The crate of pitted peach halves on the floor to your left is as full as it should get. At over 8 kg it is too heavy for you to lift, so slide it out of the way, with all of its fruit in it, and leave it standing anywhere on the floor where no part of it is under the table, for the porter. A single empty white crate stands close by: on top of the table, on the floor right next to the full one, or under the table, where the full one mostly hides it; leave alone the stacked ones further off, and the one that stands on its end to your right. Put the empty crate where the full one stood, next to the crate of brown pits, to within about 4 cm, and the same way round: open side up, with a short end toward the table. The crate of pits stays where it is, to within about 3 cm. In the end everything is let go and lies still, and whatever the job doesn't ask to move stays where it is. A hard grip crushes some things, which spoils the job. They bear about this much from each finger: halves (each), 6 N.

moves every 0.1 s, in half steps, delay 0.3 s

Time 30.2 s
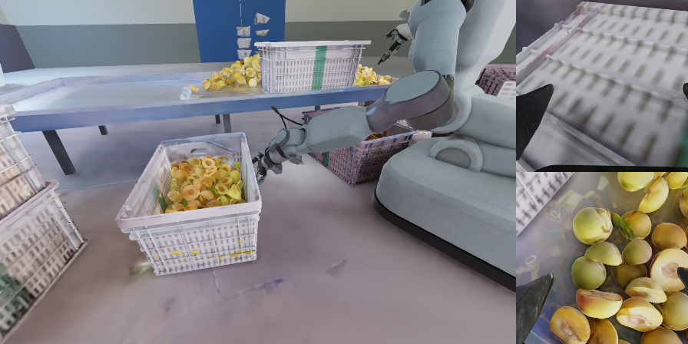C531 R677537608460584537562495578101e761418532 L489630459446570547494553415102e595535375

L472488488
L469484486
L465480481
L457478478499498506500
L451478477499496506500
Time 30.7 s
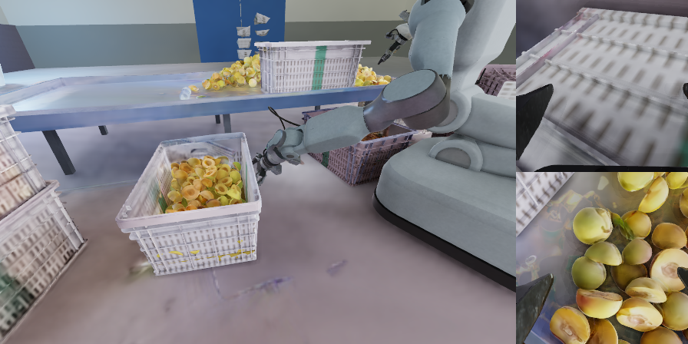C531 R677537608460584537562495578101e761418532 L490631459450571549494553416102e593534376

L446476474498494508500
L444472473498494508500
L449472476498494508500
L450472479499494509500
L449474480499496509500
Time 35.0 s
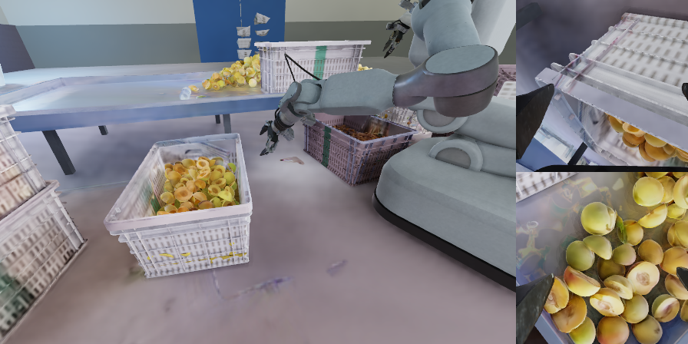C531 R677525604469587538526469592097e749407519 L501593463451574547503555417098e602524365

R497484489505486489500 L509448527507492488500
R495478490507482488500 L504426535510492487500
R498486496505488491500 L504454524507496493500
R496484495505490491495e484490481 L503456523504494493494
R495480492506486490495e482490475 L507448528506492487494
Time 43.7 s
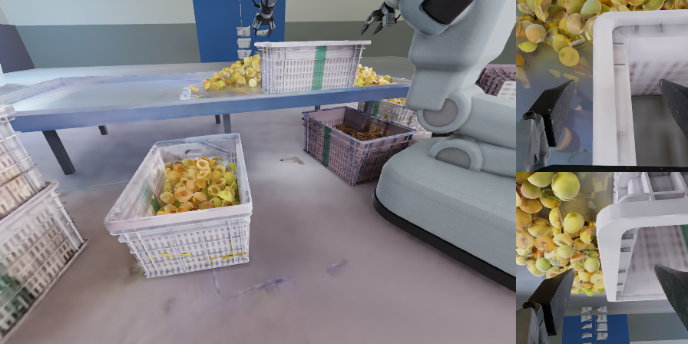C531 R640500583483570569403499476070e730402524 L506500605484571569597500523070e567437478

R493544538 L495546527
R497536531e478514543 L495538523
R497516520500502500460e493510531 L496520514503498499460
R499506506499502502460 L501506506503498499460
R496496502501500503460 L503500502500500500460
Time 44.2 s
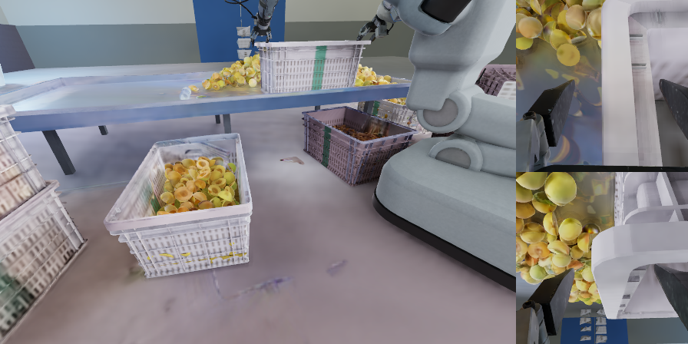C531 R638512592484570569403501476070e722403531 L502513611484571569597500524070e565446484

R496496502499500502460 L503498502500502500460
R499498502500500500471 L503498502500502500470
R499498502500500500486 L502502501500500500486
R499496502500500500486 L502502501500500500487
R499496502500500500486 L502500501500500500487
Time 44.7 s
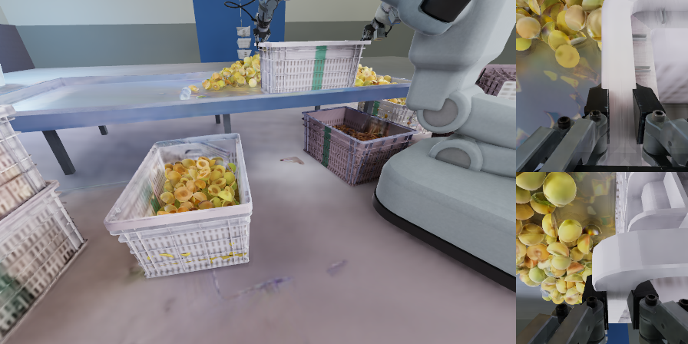C531 R638513592484571569403501477014e722404535 L502514612483570569597499524014e565447485

R499498502 L502500501500500500487
R499488502 L501490498
R499478502 L499480497
R497456501 L498458492
R494436501 L495438490499498502490
R491414504504498505490 L490408489
R487400506506498506490 L487390490505496503490
R489428507506500506490 L489418495507498504490
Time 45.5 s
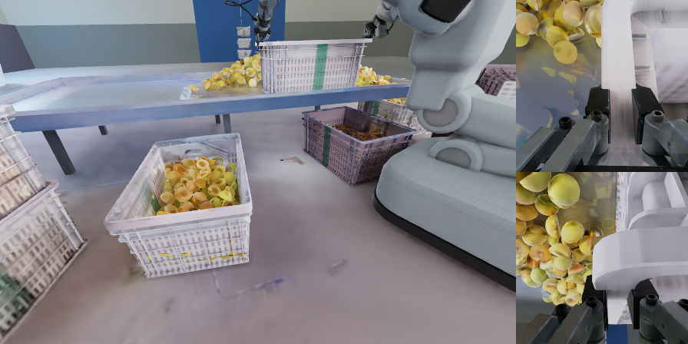C531 R639510591485573567403502476014e724404533 L503512610484572568597498524013e565446485

R489464507504500505490 L491454499505498503490
R494486506 L494480501
R494488506 L496482502
R494486506 L495480504
R494486506 L495480504
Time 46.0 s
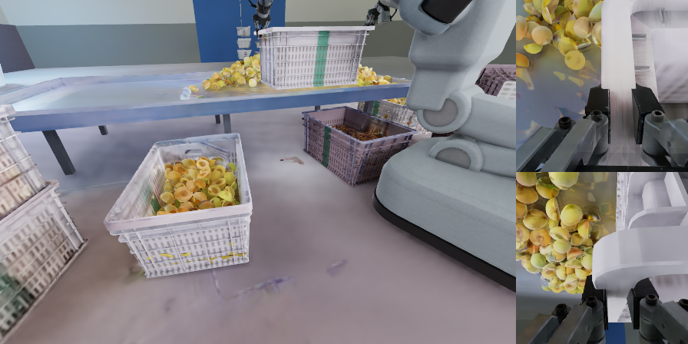C531 R639498591484572567403502475014e731404529 L502500608483572568597499526014e567441483

R494488506 L498484503
R496492502 L499488502
R496494502 L499492502
R499496502
hold
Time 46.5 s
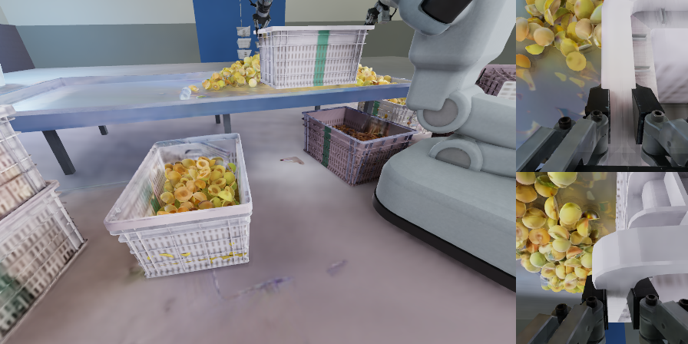C531 R638497591483572568403501475014e731404529 L502498608482571568597499526014e567441483

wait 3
R496498500 L495498490
R490498501500496500490 L489498479500496500490
R480496502500490500490 L478496456500490500490
R476498501500486500490 L472498438500488500490
R482502498500492500490 L481500455498492499490
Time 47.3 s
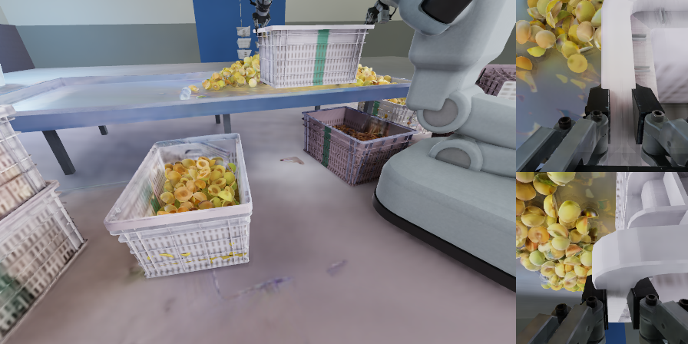C531 R637496591482571568403501474014e731404529 L501497607482571568596499527014e567440482

R482504498498492499490 L485502456498492499490e508472475
R478502501498488499490 L478500444500488500490e511464467
R472500499498486499490 L472496431499486502490
R472500497498486499490 L474496432500488500490
R470502496498486499490 L475498430498488499490
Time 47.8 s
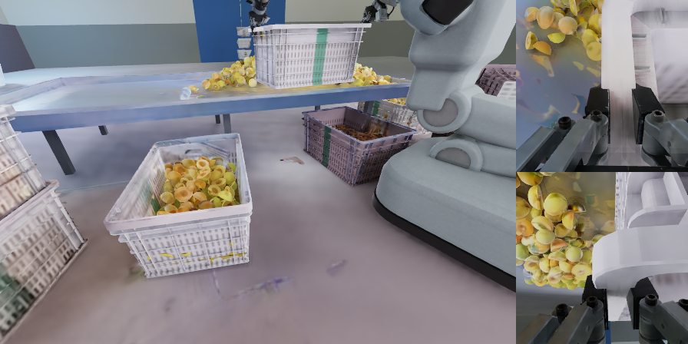C531 R631495592475570567407501464014e731404530 L494496594475570566593499537014e566433471

R469502497498488499490 L476498432498486499490
R469502497498488499490 L478498433500486500490e513470459
R470502496498486499490 L479498431500486500490e515470460
R469502493498486499490 L478498428497488501490
R467502492498486499490e487498502 L480498429498488499490
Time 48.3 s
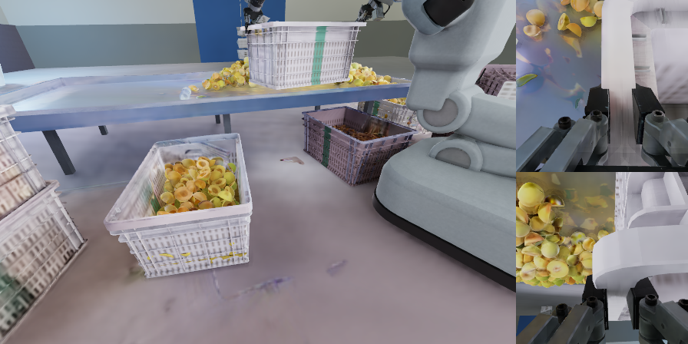C531 R624494592468570563411501454014e731405533 L487495578467570563588499547014e567427460

R466502491498486499490e484496500 L481500427500486500490
R467502492498488499490 L483500428500486500490
R469504490498488499490 L486500431500488500490
R468504487500488500490 L486498431500488500490
R469504486500488500490 L486498431500488500490e514484457
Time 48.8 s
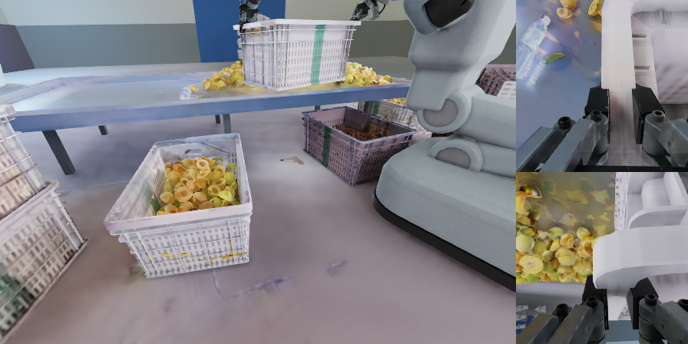C531 R615492590460571558418500443014e728405534 L481494559459571558581500558014e569422448

R467504485498488499490 L487502429498488499490
R466504484498488499490 L489504425498488499490
R467504482498488499490 L489502425500488500490
R469504481499488497490 L493502428500488500490
R469506481498488499490 L495502429500488500490
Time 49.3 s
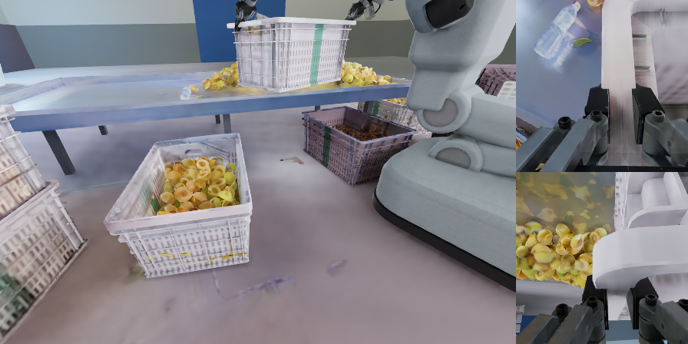C531 R608492587454571554424500435014e725406536 L477493543454571554575499566014e572419437

R469506478498488499490 L495502429500490500490
R470506477498488499490 L495502429500490500490
R468506476500488500490 L496502427499488502490
R468508476500488500490 L497502428497488501490
R469508474498488499490 L498504426498488499490
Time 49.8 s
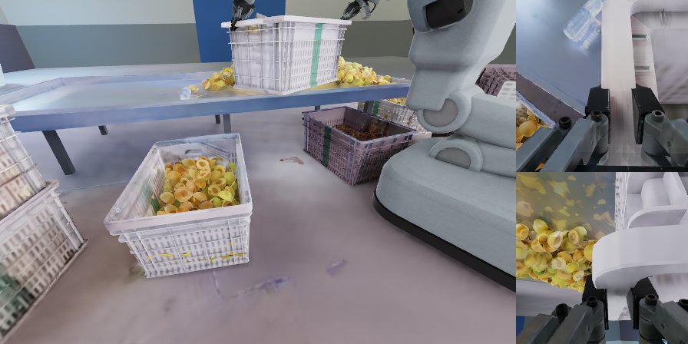C531 R599492583449571549432500427014e722406538 L475493524449571549568499573014e575417425

R469506474498488499490 L499506425498488499490
R469506474498488499490 L501506426500490500490
R470506472498488499490 L503504427500490500490
R471508471498488499490e483510520 L506504426500488500490
R473508472498490499490e484510523 L504504428497488501490
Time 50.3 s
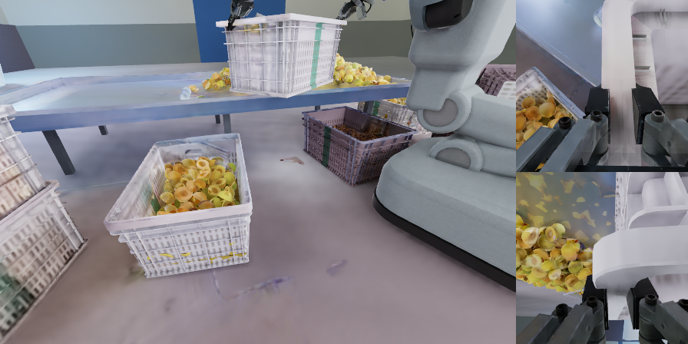C531 R591492577444571543440501420014e718406540 L474493506444571543560499580014e580417414

R473508472498490499490 L508506430497488501490
R471508471498488499490 L509504428499488502490
R471506471500488500490 L510504426500488500490
R473508467498488499490 L512504427498488499490
R473508467498488499490e483512520 L513502426497488501490
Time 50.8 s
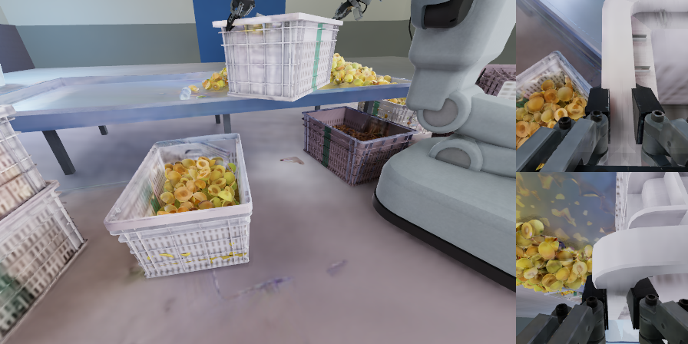C531 R584493571440571537448501414014e714408543 L475494487439571536551499586014e587417404

R473508467498488499490e484514523 L514504427497490501490
R474506465498488499490 L516504428499490502490
R473506467498488499490 L518502429500488500490
R474506465498488499490 L518502429497488501490
R474506465498488499490 L520500430497488501490
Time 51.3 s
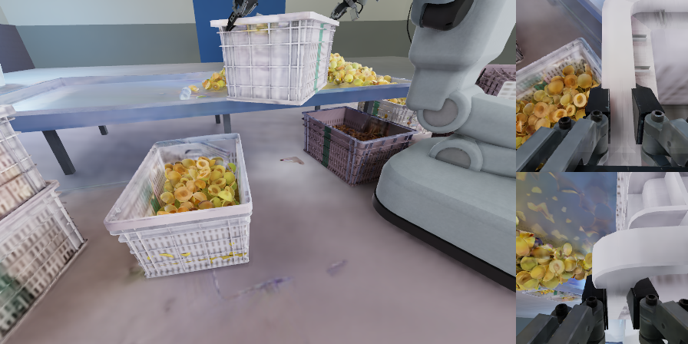C531 R577494564436571531458501409014e710409546 L477495469436571530541499591014e596416396

R475504464498486499490e486514522 L522502429498488499490
R475504464497486501490e486518527 L522500429500488500490
R478504463497488501490 L526500431500488500490
R478502463498488499490 L528500431497488501490
R476500462498488499490 L526498431497488501490
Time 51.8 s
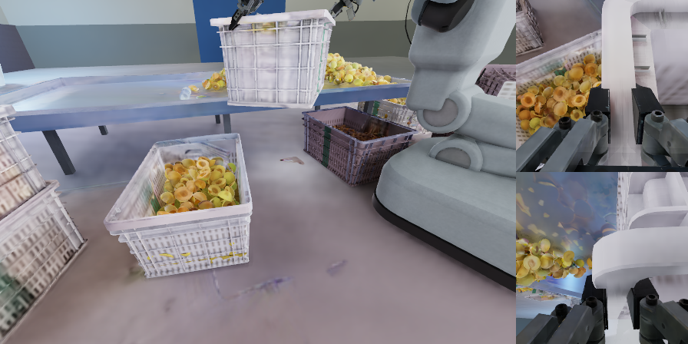C531 R571494556433571524468502405014e706411547 L482495451433571523531499595014e607416390

R476500462498488499490e482514517 L527498432498488499490
R477500460498486499490e483516520 L530498432498488499490e555490503
R477500460497486501490 L532498433500488500490e554490507
R478498459497488501490 L532498433499486502490
R478498459498488499490 L535498432497486501490
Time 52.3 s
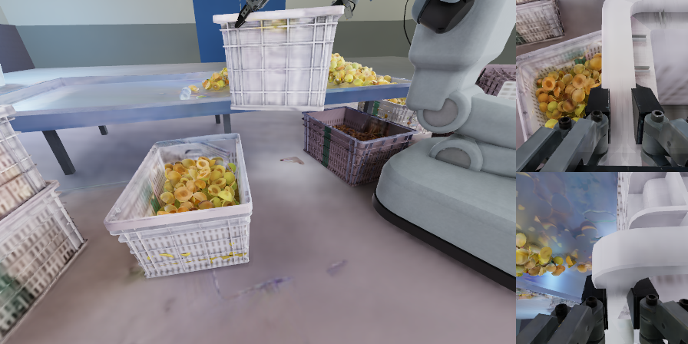C531 R565493548431571516479502402015e702413550 L488494434431571515521499598013e620416387

R478498459498486499490 L534498434498488499490
R477502458498486499490e477514511 L535500435498488499490
R478506456497486498490 L538502434498488499490
R479506454497486498490 L538504434498486499490
R481512455498486499490 L539510437498486499490
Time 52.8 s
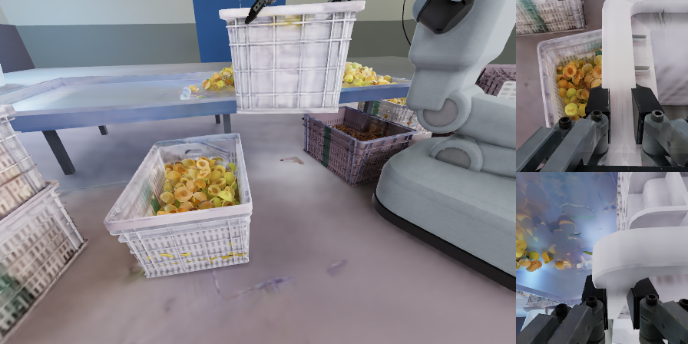C531 R559492538429571508491502400014e697415551 L497493415429570507508498600013e634416386

R481516455497486501490 L539516440497488501490
R482520454497488501490 L539518440497488501490
R482530456498488499490 L539528444498488499490
R484538457498488499490 L540536447498488499490
R487544459497488498490e469528521 L539542451498490499490
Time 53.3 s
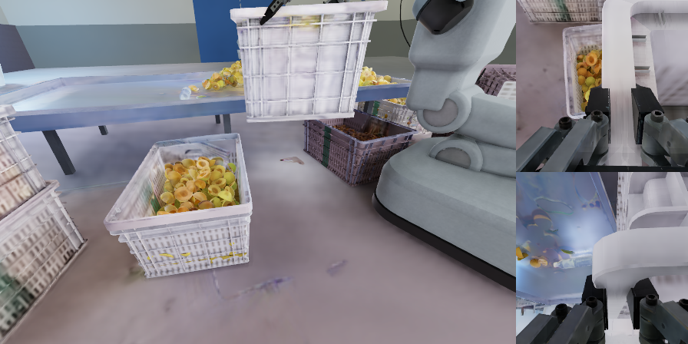C531 R553494529429571499503502400014e691418553 L506495400429570499497499600013e645418385

R491550464497490498490e471532524 L536548461498492499490
R494552471497492498490 L528550470498492499490
R499548476498494499490 L522544479498494499490e511524478
R500542477 L520536482e509524477
R502534482497496498490e486528522 L515528488498498499490
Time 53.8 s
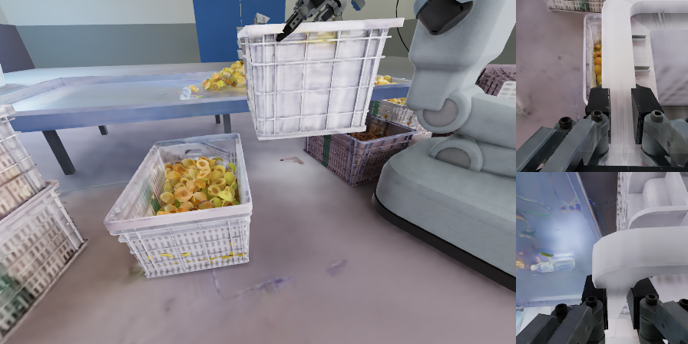C531 R550503522430571493511502401014e684422555 L513504389429570493488498599013e652422383

R503530488e489532529 L510524495
R505526489 L508522498
R503520488 L507518497497498498490
R503518488 L505516496e499516486
R503518488498498499490e495526520 L505514496e502520482
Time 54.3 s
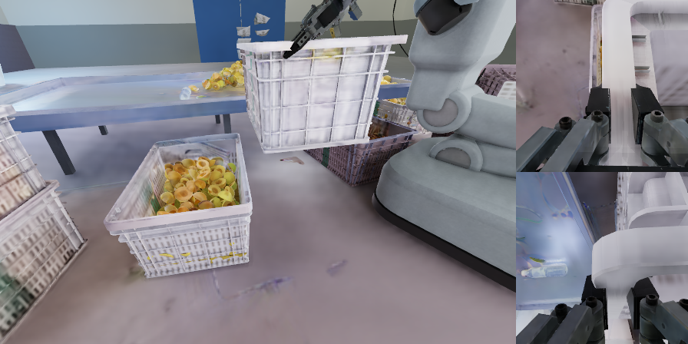C531 R549510520430571491514501401015e680428559 L517511385430570491485498599013e654426380

R505516489e496530526 L506512499
R506516490 L506512499
R506516490 L506514499
R505512489498498499490 L504510500
R504508490 L503504499
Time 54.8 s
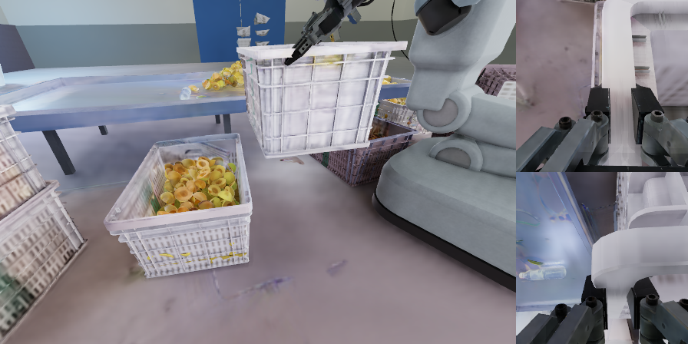C531 R548513519430571491514501401015e679432562 L518514384430571489484499599013e654429377

R505506491e500514512 Le503506495
R506506490e500512512 Le500506496
R505504491
R505504491
R505504491
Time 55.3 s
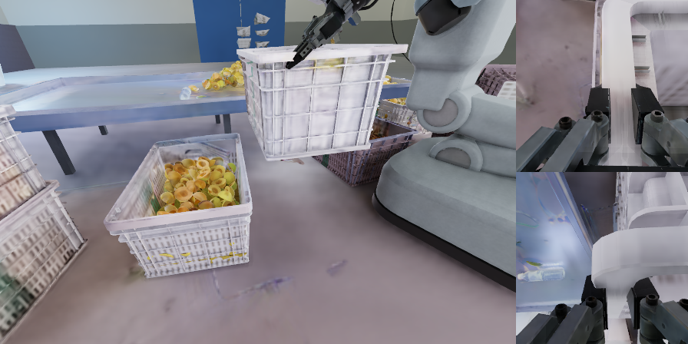C531 R548515519430571491515501401015e678433563 L518516384430571489484499599013e654430376

R504502493
R502502492
R501500494
R501500494
R500500496
